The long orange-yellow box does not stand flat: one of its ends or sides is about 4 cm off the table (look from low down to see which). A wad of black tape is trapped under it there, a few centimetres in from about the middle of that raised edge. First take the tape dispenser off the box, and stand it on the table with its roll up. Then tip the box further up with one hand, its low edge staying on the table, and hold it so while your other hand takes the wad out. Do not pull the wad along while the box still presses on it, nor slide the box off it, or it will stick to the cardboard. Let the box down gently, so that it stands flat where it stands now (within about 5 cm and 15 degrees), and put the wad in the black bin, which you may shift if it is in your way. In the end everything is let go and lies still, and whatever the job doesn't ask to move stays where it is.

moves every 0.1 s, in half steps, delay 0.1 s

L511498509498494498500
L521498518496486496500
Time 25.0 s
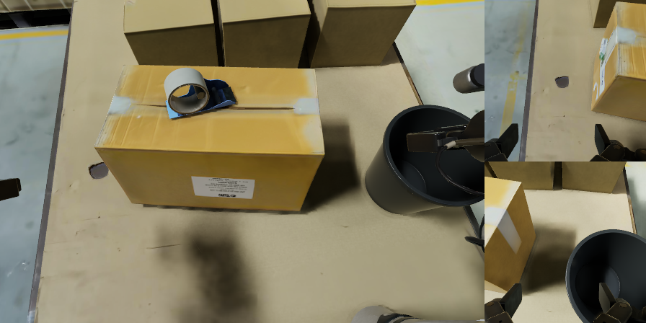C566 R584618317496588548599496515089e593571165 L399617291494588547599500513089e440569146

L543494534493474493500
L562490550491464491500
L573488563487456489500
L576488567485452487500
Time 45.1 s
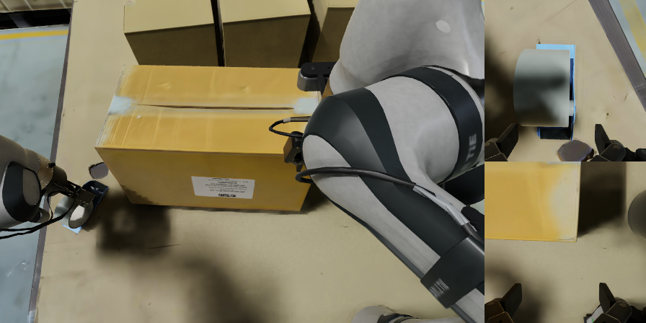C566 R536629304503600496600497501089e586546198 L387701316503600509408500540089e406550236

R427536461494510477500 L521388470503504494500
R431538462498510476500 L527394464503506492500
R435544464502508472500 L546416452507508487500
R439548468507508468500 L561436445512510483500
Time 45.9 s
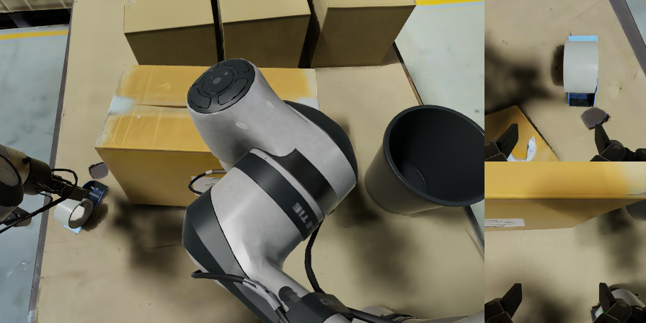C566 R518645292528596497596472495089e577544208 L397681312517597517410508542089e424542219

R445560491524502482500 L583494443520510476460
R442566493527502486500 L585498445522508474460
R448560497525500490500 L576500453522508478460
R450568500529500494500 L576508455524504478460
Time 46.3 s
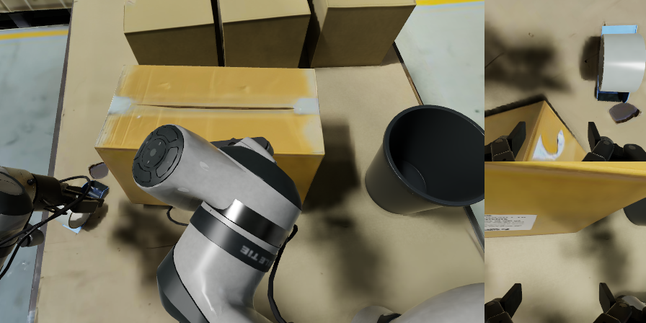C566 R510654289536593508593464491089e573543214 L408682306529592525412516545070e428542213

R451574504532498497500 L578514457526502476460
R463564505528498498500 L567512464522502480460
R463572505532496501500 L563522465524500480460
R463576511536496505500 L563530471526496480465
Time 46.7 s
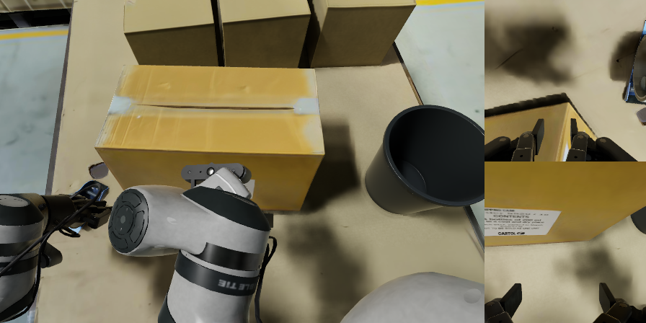C566 R503663289538589523592464488089e568543221 L418686300539586533414521546030e428541211

R471560509528496504500 L550524480522498484475
R471566507527496508500 L550538482522494484485
R467570513531494511500 L551544490525490484500
R464576517537492513500 L554556499529486485500
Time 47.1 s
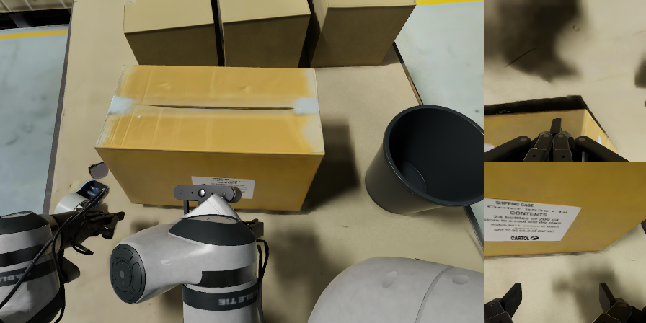C566 R499672290536585539593467485089e565543230 L425691297544579543414524544000e426542215

R463586513537490515500 L554566501529482485500
R461588509537490517500 L545568514529478489500
R461590507534490519500 L536570525529474493500
R463588509537490517500 L525566530526476496500
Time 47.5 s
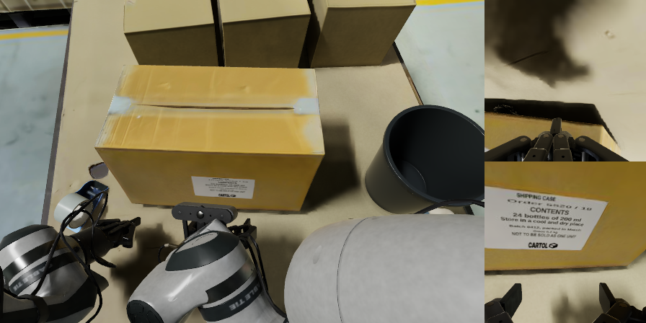C566 R494683294527577558596477486089e560546243 L433700296545569557411526538000e420544227

R465586513539490517500 L519560536522478500500
R464584517541490518500 L507550533518484504500
R462578517539492515500 L501540530514490505500
R467558515529494513500 L496524524510494505500
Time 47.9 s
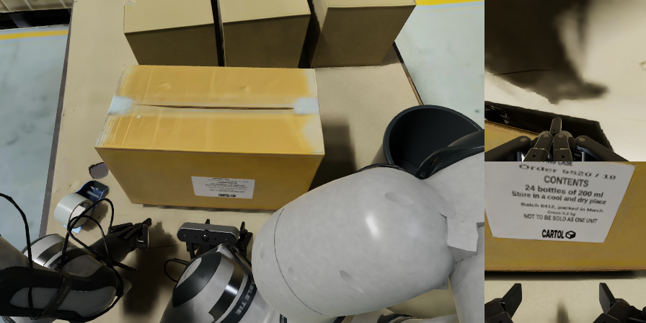C566 R490695295516565574599488489089e550554257 L437709297540564566409526531000e413550241

R467550513525496510500 L494514522510496505500
R468540517523496510500 L494506522510496505500
R470534517523496510500 L494502520510496505500
R475530514521496508500 L494500518510498505500
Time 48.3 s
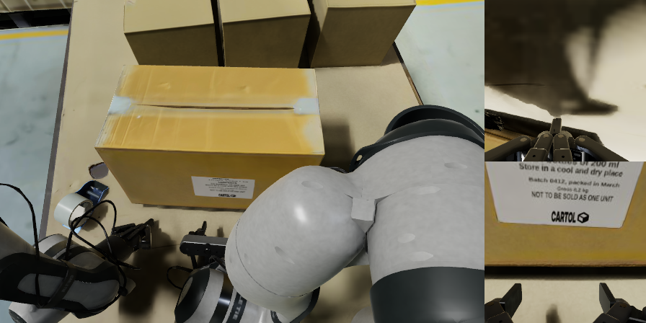C566 R487702297511556582599494491089e541563263 L437712298540563566408526530000e409554246

R477524512517496508500 L494500518510498505500
R479520510515496507500 L494500518510498505500
R481516510515496507500 L494500518510498505500
R483514511514498505500 L494500518510498505500
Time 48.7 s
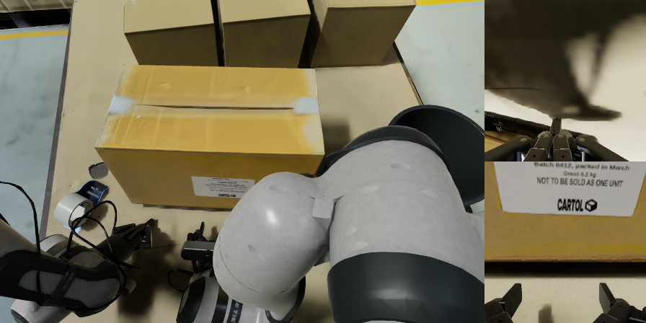C566 R486707297507551586600497493089e535569265 L437714298540563566408526530000e409555248

R485508509512498505500e480530516 L495504516508498505500
R485504507508500503500e488524517 L495510516507498507500
R487500507506500503500 L495510514507498507500e481514514
R490498505 L495510514505498507500e481514512
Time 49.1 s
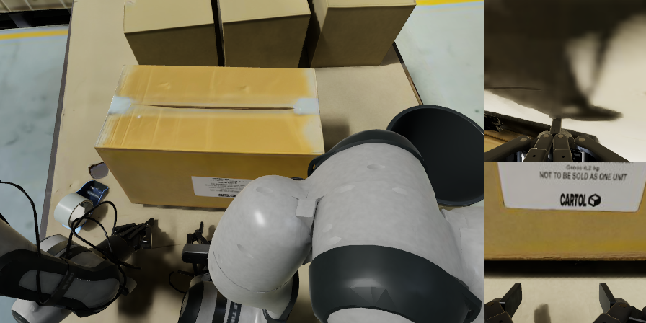C566 R485708298506547588600499494089e533572267 L437714299540562567408526531000e408555248

R492496505 L495510514506496505500
R492496505 L495510514506496505500
R494498503 L495510514506496505500
L495510514506496505500
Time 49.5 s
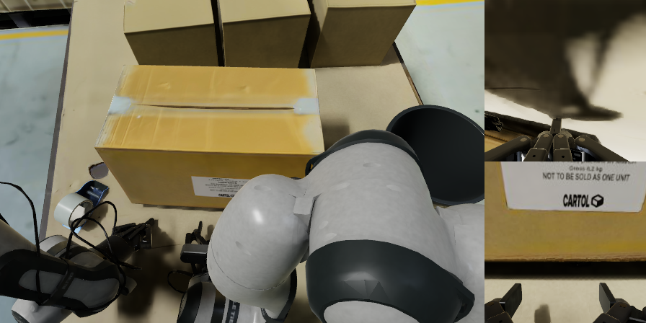C566 R484708299506546589600499494089e532573267 L437713299540562567408526531000e408555248

L495510512504496504500
L495510512504496504500
L500500500500500500500
hold
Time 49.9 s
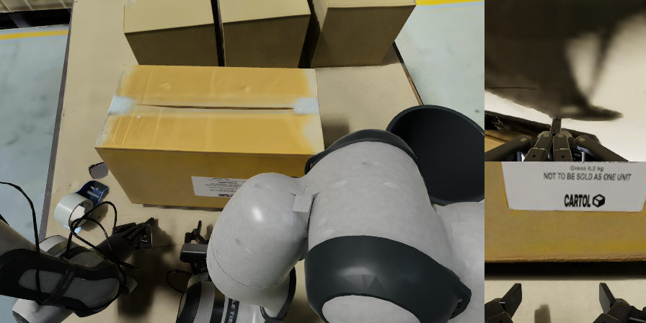C566 R483708299506546589600500494089e532574268 L437713299540562568408526531000e408555248

L500490500
L500490500
L497486508502500502500
L495480516503498506500
L495480530503498506500
L496480544503498506500
L502480550503500506500
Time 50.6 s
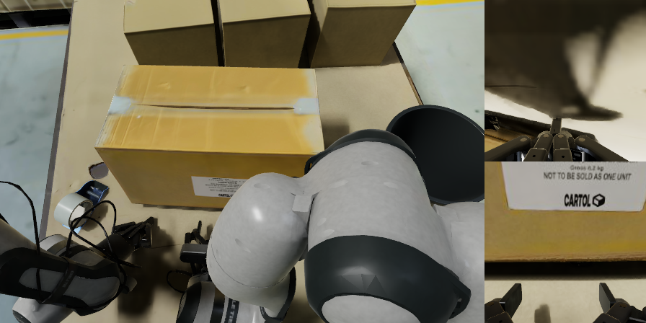C566 R483708299506546589600500494089e532574268 L436713300539562568408525530000e408555248

L505482553
L508486547
L508488543
L509488539
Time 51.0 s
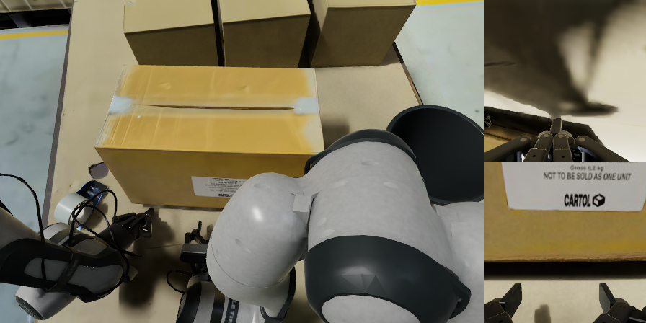C566 R483708299506546589600500494089e532574268 L436713307538562569408523531000e409556249

L507484537502498500500
L507464533510498501500
L507442529516498501500
L507422531522498500500
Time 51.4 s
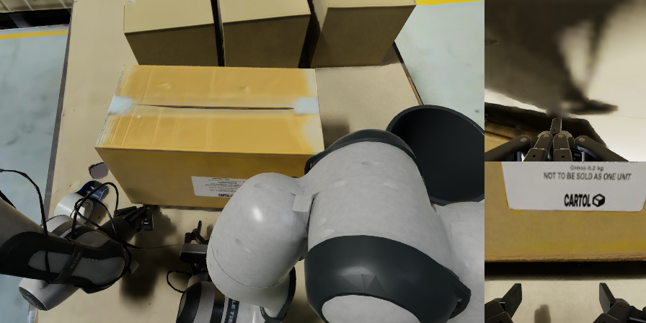C566 R483708299506546589600500494089e532574268 L436712311538561569408523531000e409556249

L507400535528498500500
L506386541532500501500
L508376545534500499500
L509390539530500501500
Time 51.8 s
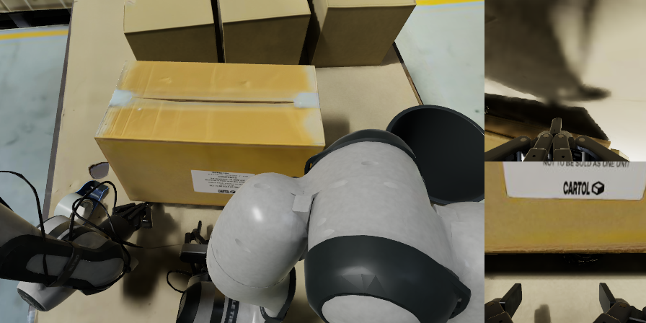C566 R483708299506546589600500494089e532574268 L436708313538558572408522531000e410554247

L509408529524500500500
L510426521520500500500
L511438517516500497500
L511444515514500497500
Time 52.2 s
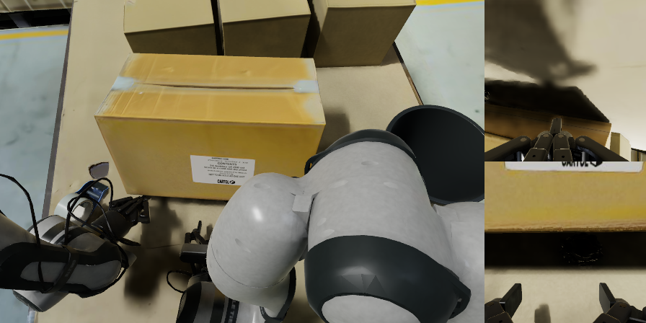C566 R483708299506546589600500494089e532574268 L436702315538554575408519533000e412551243

L511446515514500497500
L509450513512500499500
L505458512510500501500
L499470510508498503500
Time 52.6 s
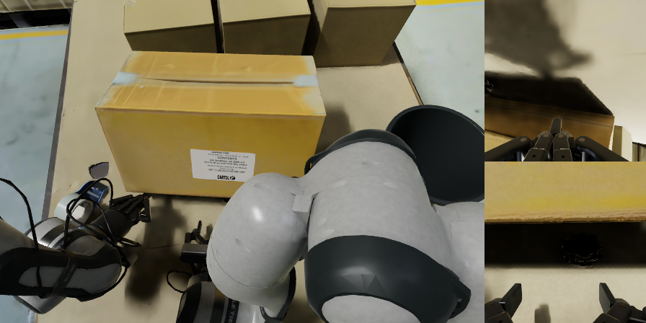C566 R483708299506546589600500494089e532574268 L437698316539550577408520534000e414550240

L495482508
L494496501
L494506499
L494510497
